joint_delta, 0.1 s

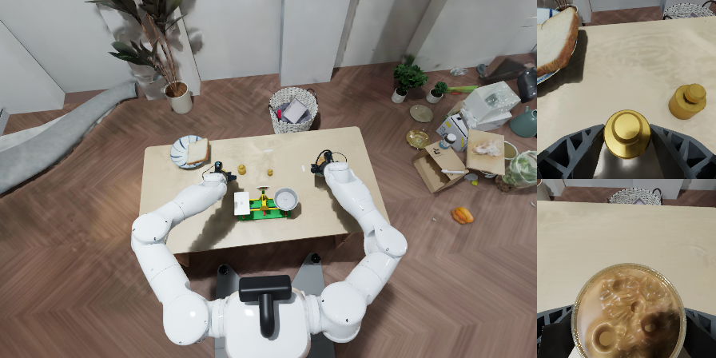R joints -28 -42 20 -72 90 40 -22, 633 -295 120, 63 5 -77, 8 -100 1, 71. L joints 1 -55 28 -76 -124 13 35, 627 186 94, 64 -1 -77, -3 -100 -1, 37. Camera 1 -6 1289, 44 -2 -90, -5 -100 0

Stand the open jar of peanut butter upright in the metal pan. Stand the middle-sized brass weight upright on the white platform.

R514515524405554537426460 L471570456350511515566463
